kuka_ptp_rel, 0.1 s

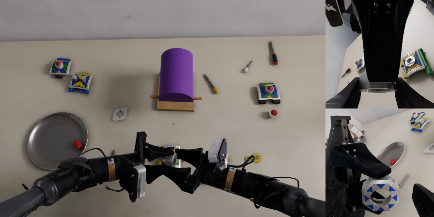R joints 34 81 -16 -36 -53 59, 180 -8 199, 34 92 -20, 65 -39 -65, 79. L joints -34 79 -24 63 -47 12, 183 7 199, 23 -92 -32, -68 9 -73, 40. Camera 10 -1 872, 43 3 -90, 1 -100 -3

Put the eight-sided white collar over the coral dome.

R: PTP_REL {A1 0.13, A2 0.00, A3 0.00, A4 0.15, A5 0.00, A6 -0.22}
R: GRIP(38.5)
L: GRIP(0.0)
